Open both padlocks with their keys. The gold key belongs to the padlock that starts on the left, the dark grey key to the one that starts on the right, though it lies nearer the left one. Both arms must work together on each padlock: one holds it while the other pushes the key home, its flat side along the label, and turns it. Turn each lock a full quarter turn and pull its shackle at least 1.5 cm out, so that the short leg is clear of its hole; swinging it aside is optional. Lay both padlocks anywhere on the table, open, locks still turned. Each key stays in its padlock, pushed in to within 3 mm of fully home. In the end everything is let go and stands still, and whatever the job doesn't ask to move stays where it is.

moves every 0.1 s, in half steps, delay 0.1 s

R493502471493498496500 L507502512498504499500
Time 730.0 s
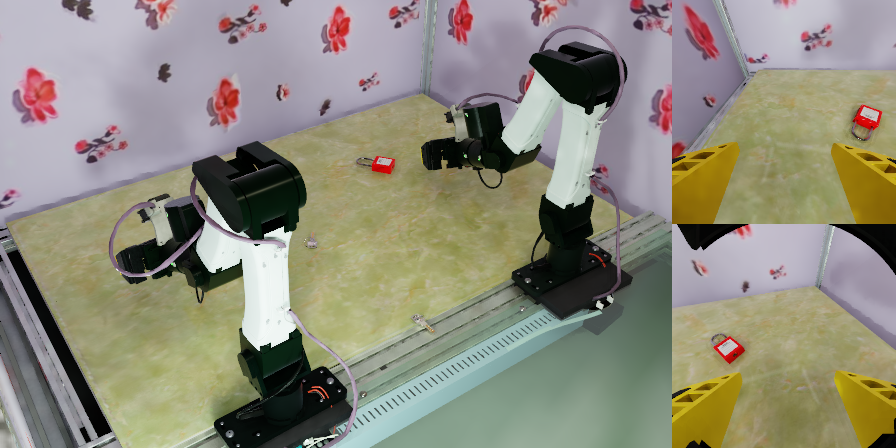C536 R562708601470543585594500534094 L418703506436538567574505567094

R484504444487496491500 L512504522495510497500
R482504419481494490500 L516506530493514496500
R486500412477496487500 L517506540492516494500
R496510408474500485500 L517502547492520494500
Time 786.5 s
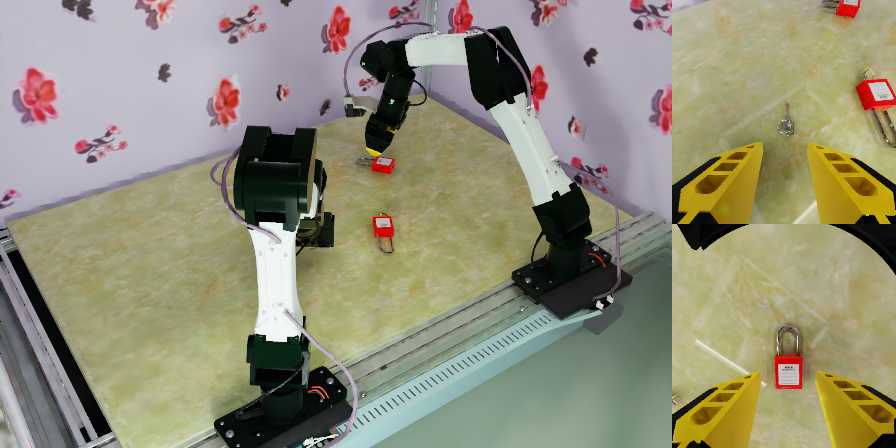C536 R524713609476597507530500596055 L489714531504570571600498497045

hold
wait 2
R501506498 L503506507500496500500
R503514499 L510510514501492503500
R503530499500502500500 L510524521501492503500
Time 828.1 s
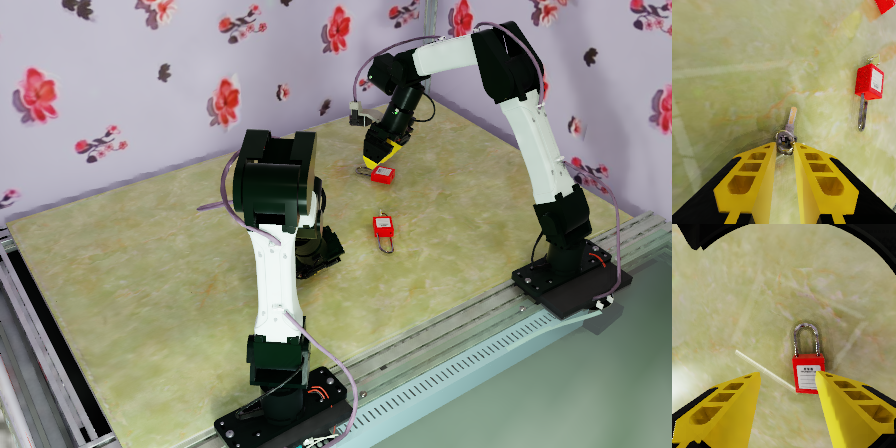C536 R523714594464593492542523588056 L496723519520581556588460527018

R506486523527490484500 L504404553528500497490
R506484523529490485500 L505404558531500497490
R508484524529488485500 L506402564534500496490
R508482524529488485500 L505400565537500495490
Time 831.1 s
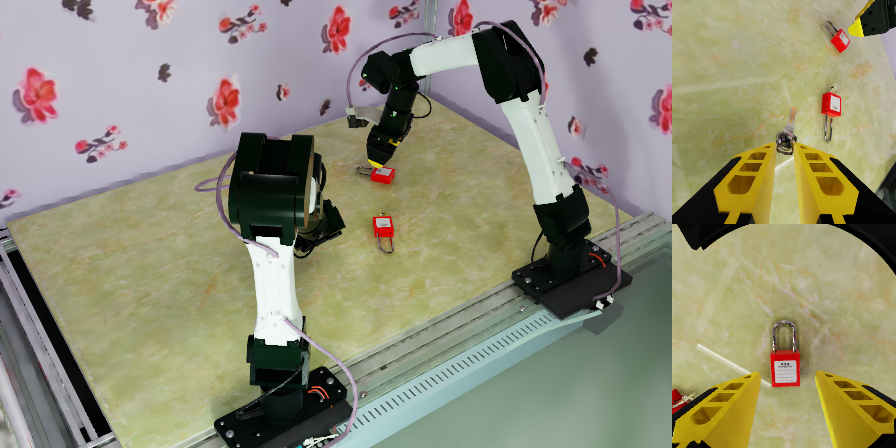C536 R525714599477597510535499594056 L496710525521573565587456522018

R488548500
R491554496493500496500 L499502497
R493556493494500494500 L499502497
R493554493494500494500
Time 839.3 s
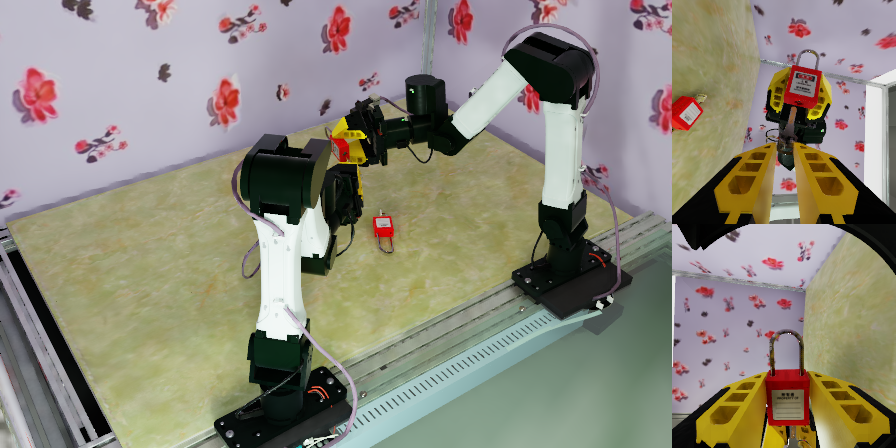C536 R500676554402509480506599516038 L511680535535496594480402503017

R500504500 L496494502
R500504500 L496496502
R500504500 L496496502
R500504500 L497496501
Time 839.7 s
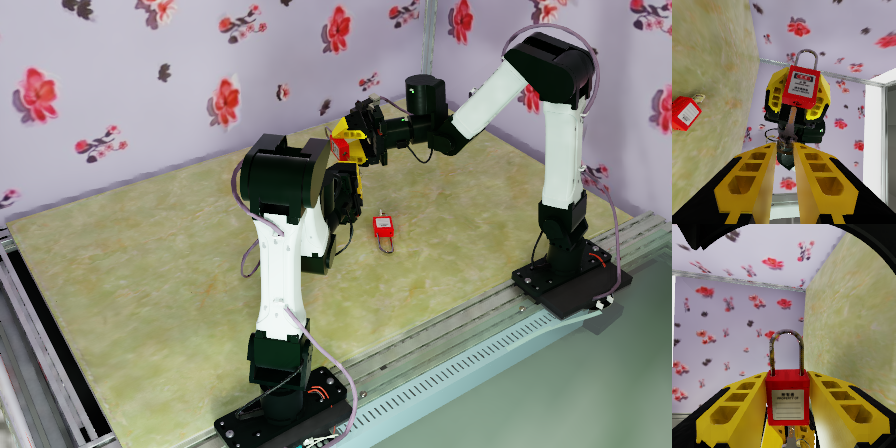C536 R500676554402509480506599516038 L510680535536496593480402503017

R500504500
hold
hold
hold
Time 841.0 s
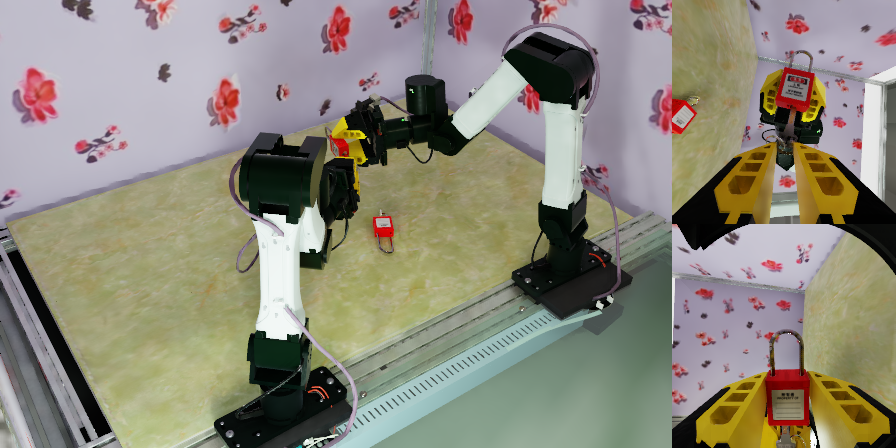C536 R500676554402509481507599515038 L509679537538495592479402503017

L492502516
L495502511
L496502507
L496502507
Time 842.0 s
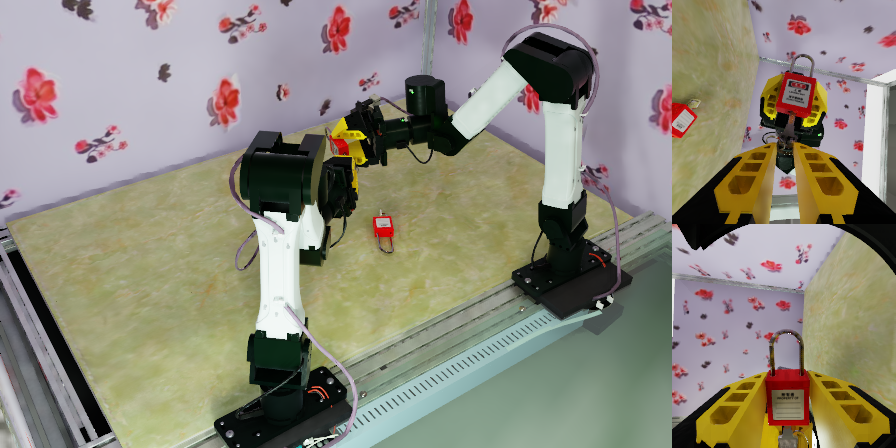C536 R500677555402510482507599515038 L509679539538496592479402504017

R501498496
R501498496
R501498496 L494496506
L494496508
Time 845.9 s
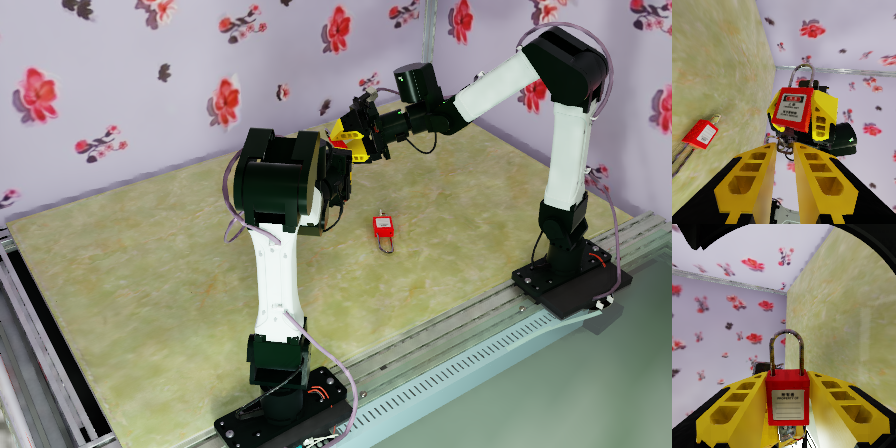C536 R500678556405528485524594524038 L507680544536515592500401516017

R501492491509502479490 L498488496494494527490
R502492489510502478490 L499488497494494527490
R504490491510502478490 L501488496493494529490
R504492491510502478490 L501488496493494529490
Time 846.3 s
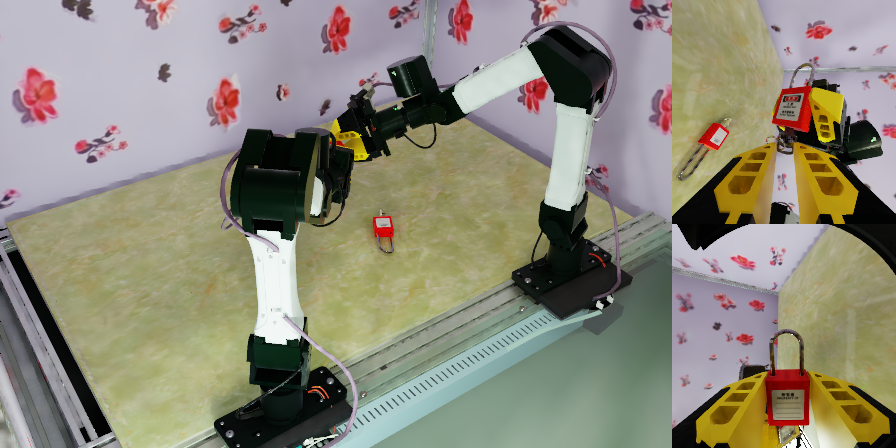C536 R499679556408537487532590528038 L507680544533524591510403522017

R505490489509502482490 L501488496496494524490
R507490490508502484490 L502490494498496521490
R507490490505502489490 L503488495503496514490
R506486492504500493490 L502484497506496509490
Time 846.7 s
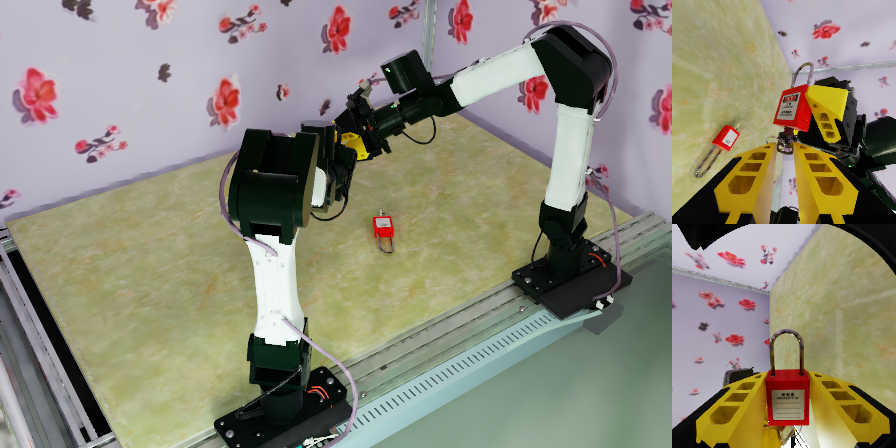C536 R499680556411545489540586531038 L507681544529532590519406527017

R506482492 L501482498507496507490
R503478492 L500478500508496506490
R502480494 L498480499508498506490
R502486494 L497486501506498502490
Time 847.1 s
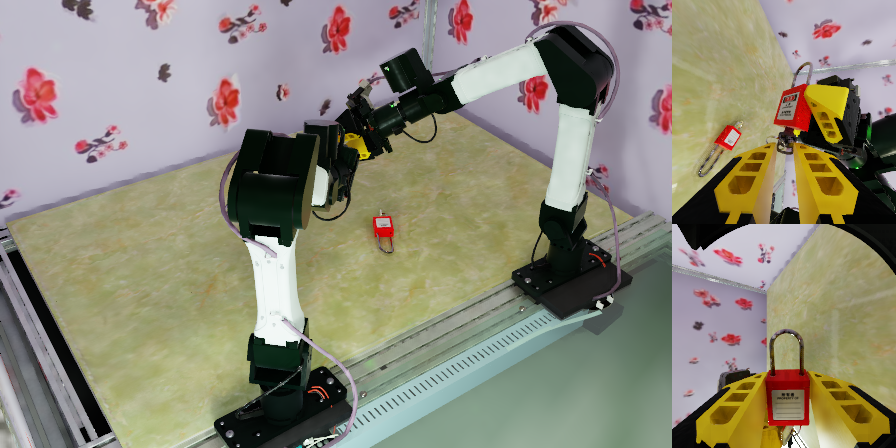C536 R500679555412547490541585533038 L507680543528532591522406526017

R501496496 L497494501
R502502497
R501502496
R501502496
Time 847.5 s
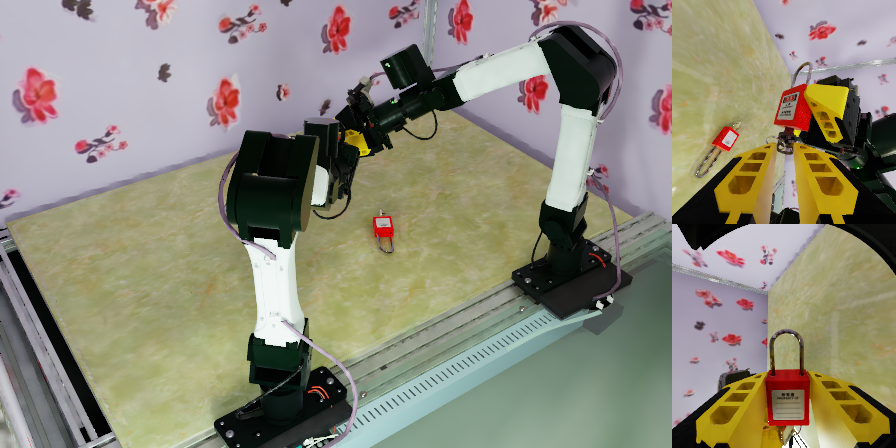C536 R500677555412547490541585533038 L507679543528531591522406525017

R501502496
hold
hold
R501502496
R499502497
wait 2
R501502498499500497490 L499500502501498503490
R501502498502500494490 L499500502498498506490
R502504497503502488490 L499500502496498514490
R501504498505502484490 L497500501491496521490
R502504497509502482490 L497498501486496524490
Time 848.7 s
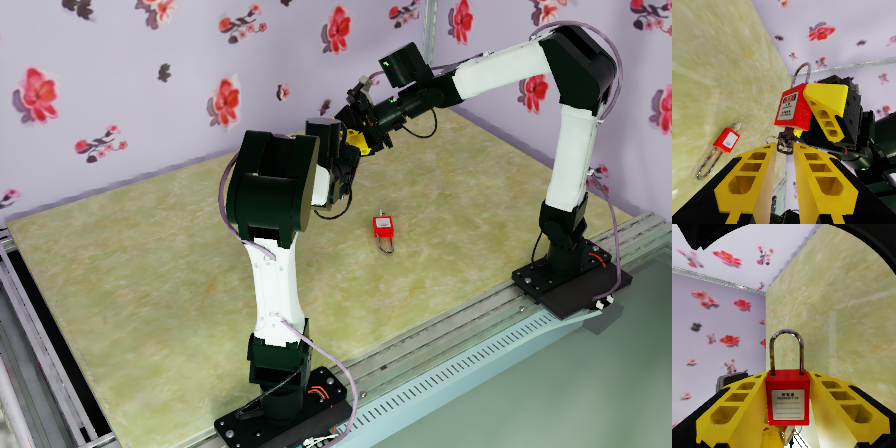C536 R500677555414550492545583533038 L507679543526531591525406525017

R502506497510500481490 L498500499482496527490
R503510492513498477490 L498504496481498528490
R504514491512498474490 L499508494480498530490
R504518491510498473490 L500510493477498531490
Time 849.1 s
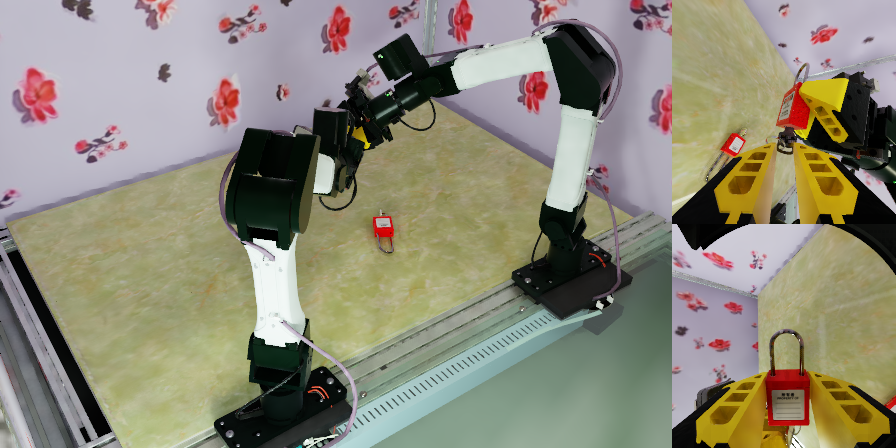C536 R500676556418557498552577536038 L507677544519537591535411529017

R502522489509498472490 L498514492477496531490
R500526488508496474490 L497518491477496528490
R500530488506496473490 L495522489476496525490
R499536487503494478490 L495528489477498521490
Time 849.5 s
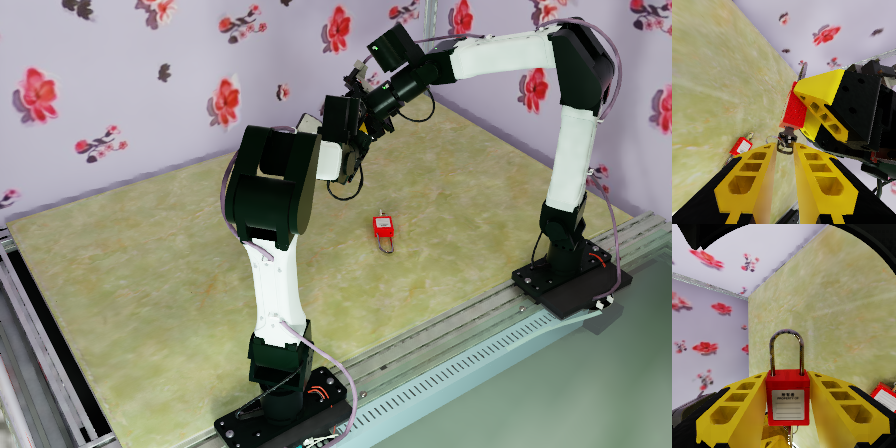C536 R500673557423564504560569540038 L508675544512543589546418533017

R499538487499494480490 L494530491479498517490
R500540488497494483490 L496532492482500512490
R499540490497496486490 L496532495485500509490
R498538492496496488490 L496532495487500506490
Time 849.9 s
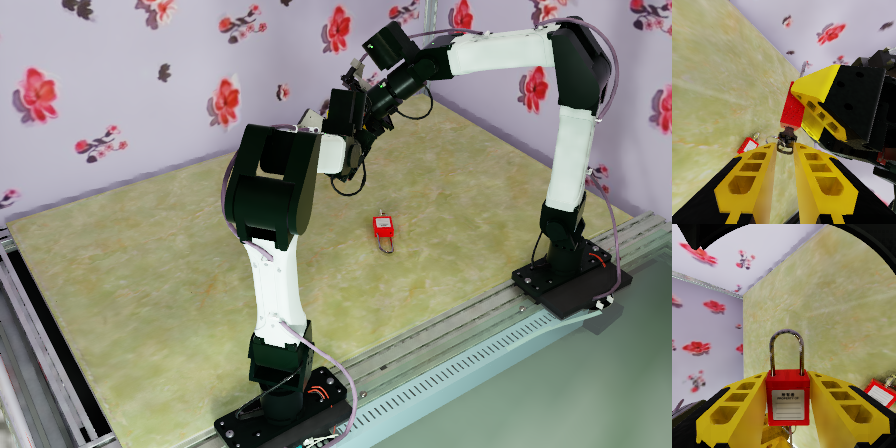C536 R500673556426567505563566542038 L507674544509547588551422537017

R497538493496496488490 L495530497487500506490
R498538492496494488490 L495530497487500506490
R497536493495494489490 L495530497487500506490
R497534493495496489490 L497530498488500504490
R497534493497496491490 L497528498486500503490
R497534493497496491490 L497528498486500503490
R497534493495496489490 L497528498486500503490
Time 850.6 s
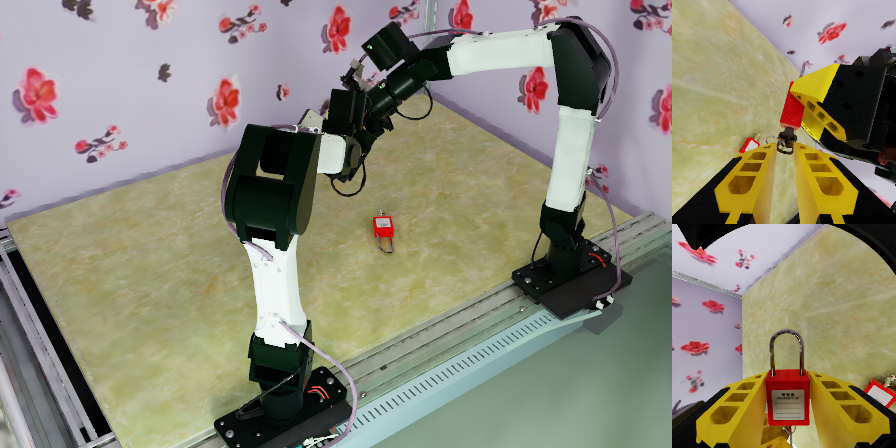C536 R500674556427568505563565542038 L507675544509548588552423537017

R499536494495496489490 L497528498488500504490
R499536494495496489490 L497528498488500504490
R499534494495496489490 L497528498488500504490
R499534494495496489490 L497528498488500504490
R499534494495496489490 L497528498488500504490
R499534494495496489490 L498530496488500504490
R499534494497496491490 L499530494488500504490
R497534493497496491490 L500530488486498507514
R499534494495496489490 L504530483483498511514
R499534494495496489490 L506532480483498511512
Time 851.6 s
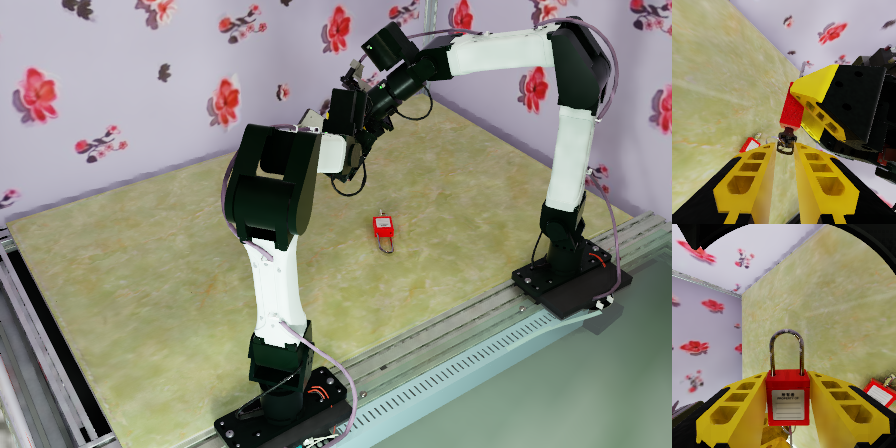C536 R500674554428569503563565542038 L507675543506548588552424538023

R496524517 L517532475483504508500
R496518521 L518518469488508500500
R497512522507504497490 L518508462492510490500
R497506522507504500490 L523504455493512488500
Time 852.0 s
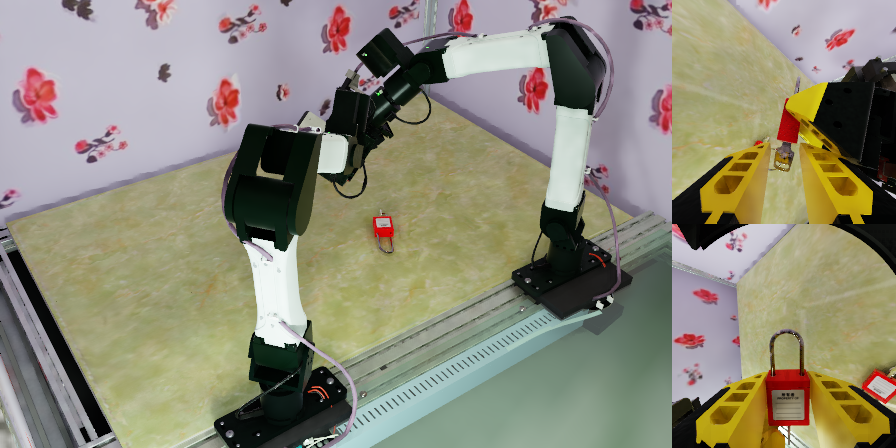C536 R500678552430571498564564541038 L505676542500550586554427542029

R500500522507506500490 L524504453492512490500
R497492522508506503490 L526518453488512492500
R498490521507506504490 L528538454483512493500
R497490519507506504490 L529546452480512494500
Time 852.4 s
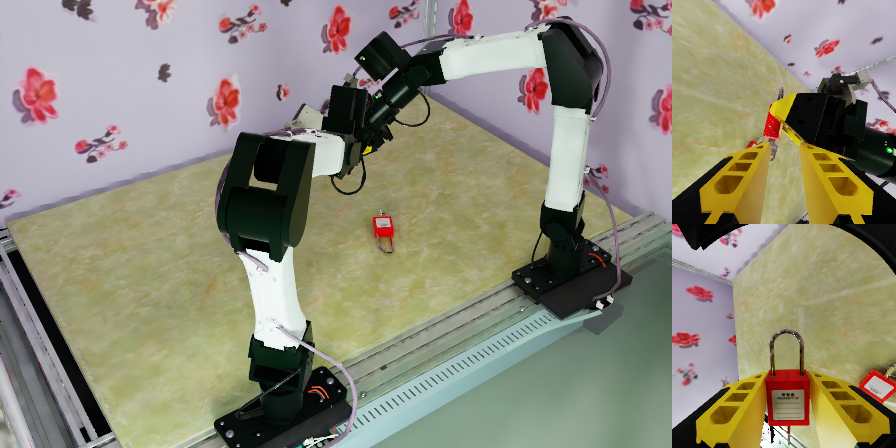C536 R500679552431573498565563542038 L504669540501545589552423538029

R496490517505506503490 L531550449479514496500
R496490514505506503490 L531552453478514497500
R495490511504504505490 L529556457476514496500
R494488508504502505490 L528558461476514496500
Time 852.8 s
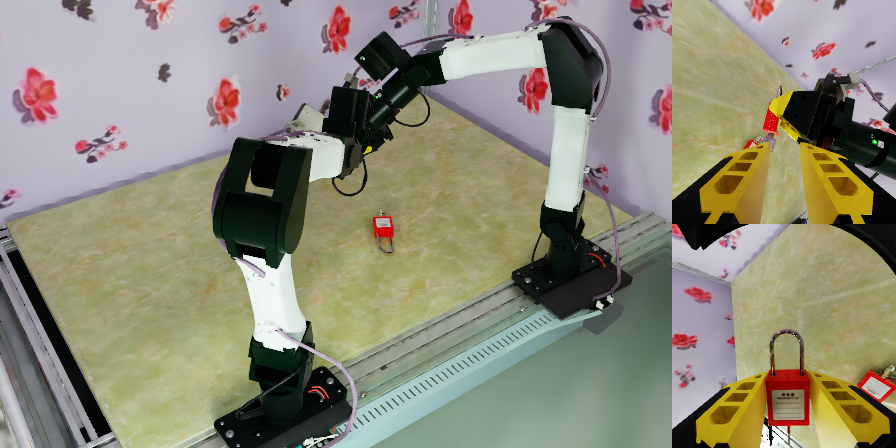C536 R501680552432573499566562542038 L505668538501543590551422536029

R494488506501502506490 L527560463475514498500
R495490504 L527560463475514498500
R496492502 L527560463475514498500
R498492503 L525556466476514496500
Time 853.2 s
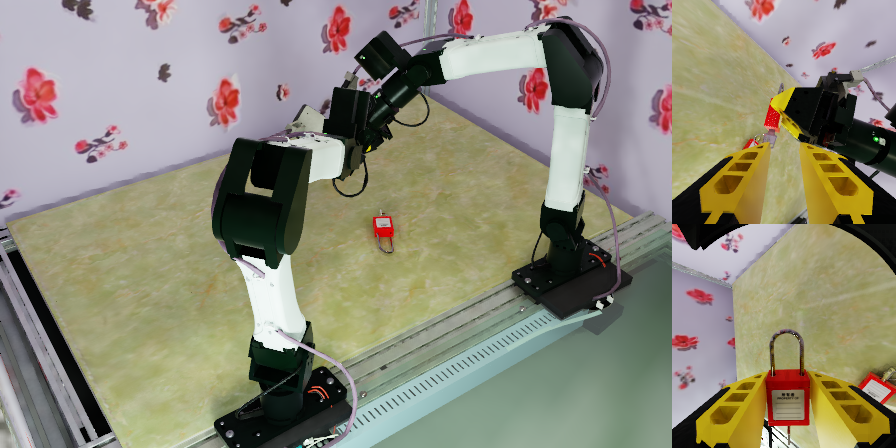C536 R500679553431572501565562543038 L505669537501544590551422537029

R499494502 L519546472478512497500
L514534478482510498500
L510522485488506500500
L507514490493504500500
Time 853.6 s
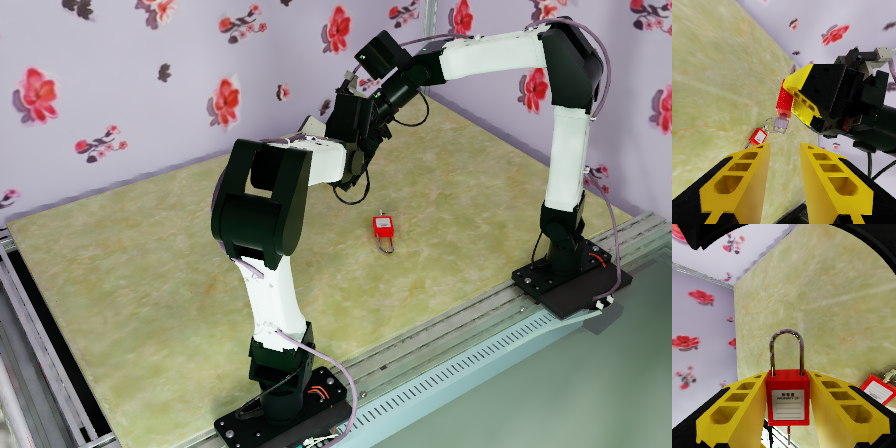C536 R500679553431572501565563543038 L508674534506550586552425540030

L501508496
hold
hold
L496498502
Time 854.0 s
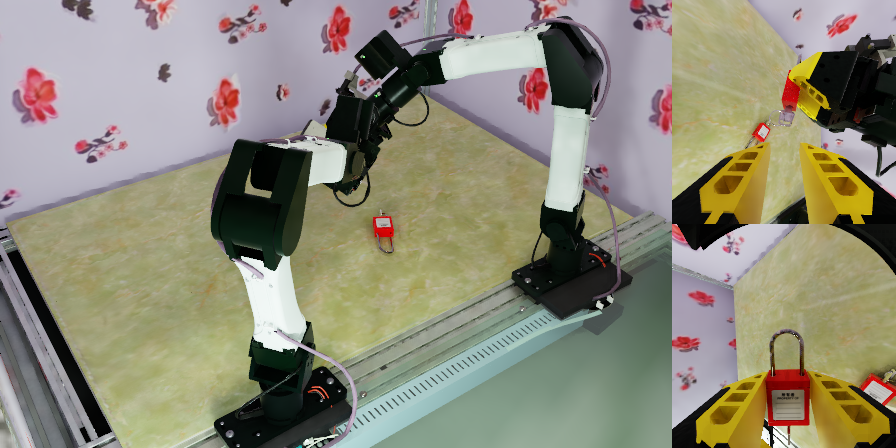C536 R500679553431572501565563542038 L508675533508553585552426542030

L496498502
L496498502
L496496502
L496496502
L498496503
L499496502
hold
R500516500503502492490 L497496491
R497534501504504483490 L494496480502496501500
R495562504507508471490 L486492452502492501500
R496594507509512458490 L480490432499488502500
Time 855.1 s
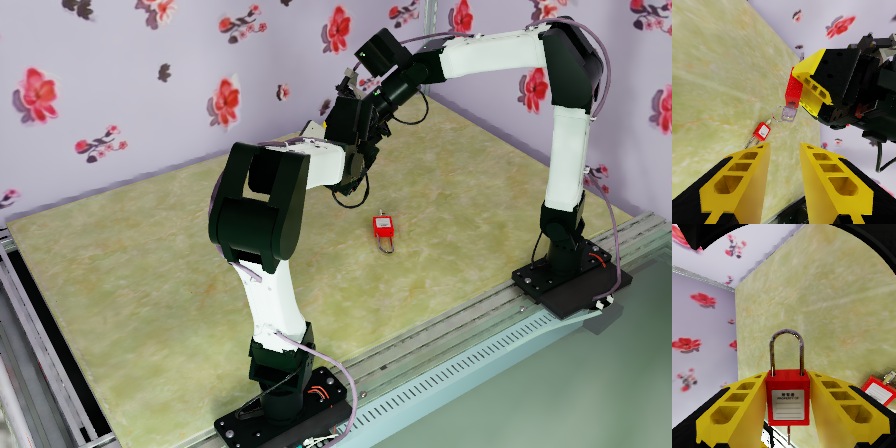C536 R499677555430571503566562543038 L508675531507552585552425541030

R504602498504510457490 L482494440497488501500
R512616493504512450490 L476498446496486502516
R516616498506514447490 L472508448493486503516
R511622502510516442490 L477518459492488504508
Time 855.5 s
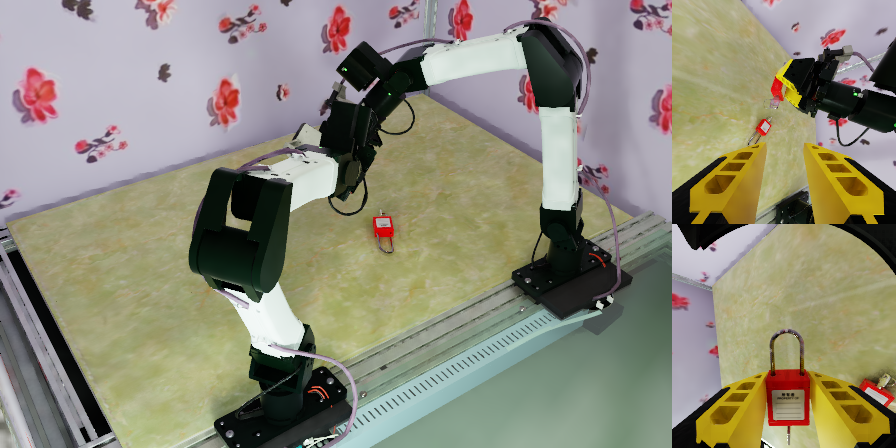C536 R496687555441580508575551542038 L506670522505549587550423540041

R513632502510516437490 L485514476492492504500
R522636500510516434490 L491516492492494504500
R529630500510516437490 L496518495492496504500
R537608498509514446490 L497514498493496503500
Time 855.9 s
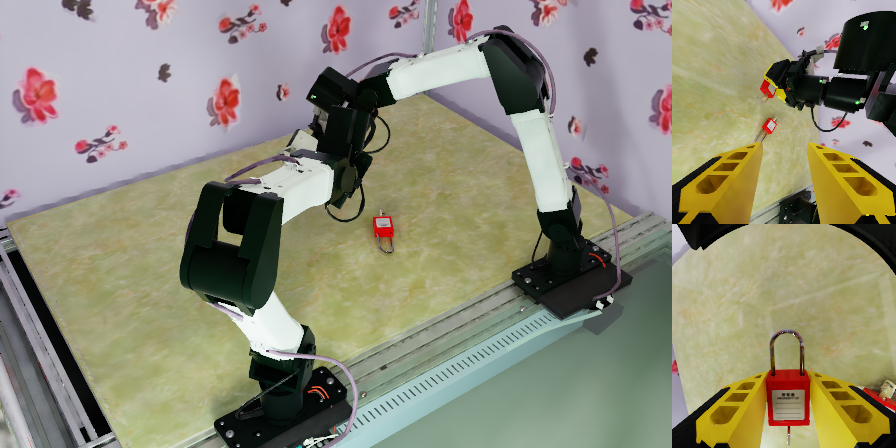C536 R492702556459590515586533539038 L504671518503550586549424542045

R541594496509512451490 L497512498496496502500
R541584496506510454490 L498510499
R538578496507508457490 L500508500
R542578491506506458490 L500508500
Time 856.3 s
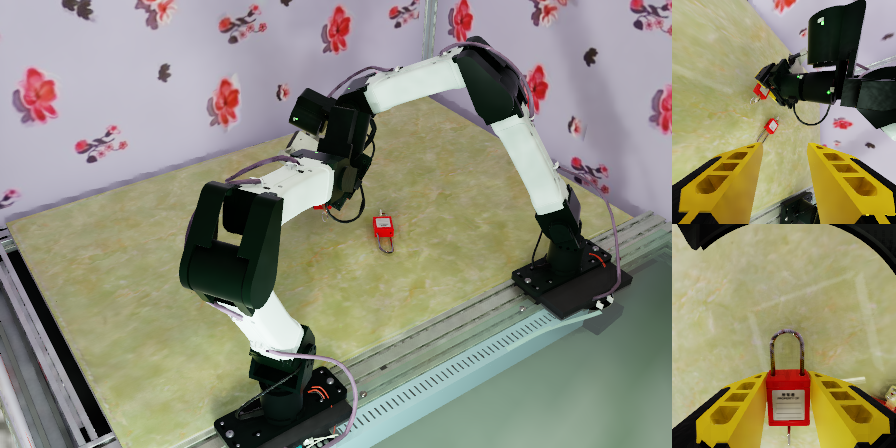C536 R491711558472594519592520535038 L503671518501551586549425544045

R547572490505506460490 L499508502
R545566489504504462490 L500506500
R545560489504504464490
R545560489504502464490
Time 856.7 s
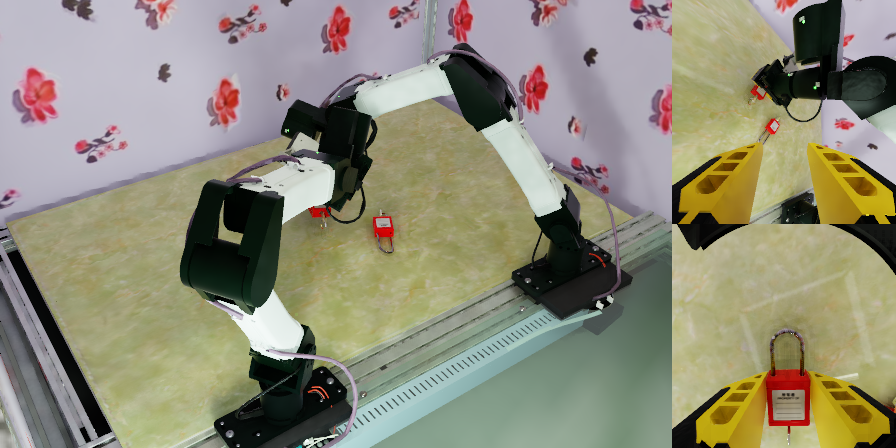C536 R490716558478595521594514532038 L503672518501552586549425545045

R547562488504502464490
R547562488503502463490
R547556488503502466490
R548550486502500468490
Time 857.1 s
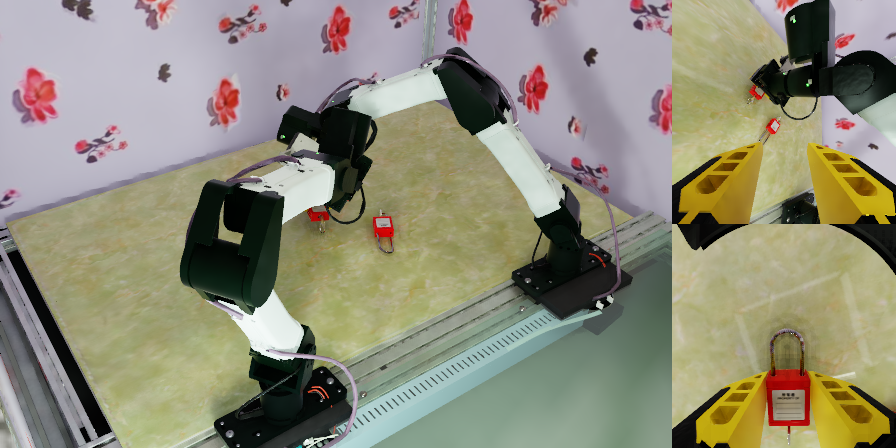C536 R490718558482596522594511531038 L503672518501552585549425545045

R549546487504500469490
R547544488503500471490
R547544488503500471490
R547544488503500471490
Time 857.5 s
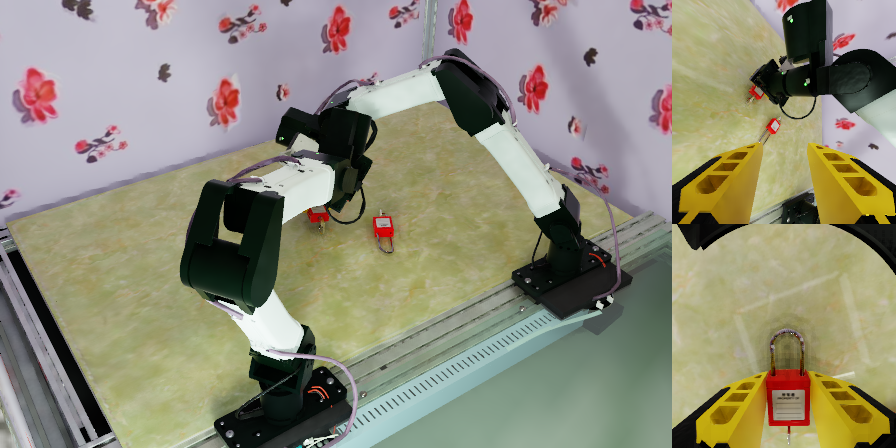C536 R490719558483596523595510531038 L503672518501552585549426545045

R545540486500500474490
R537526491500500478490
R527512496499500487490
R517504499500500493490
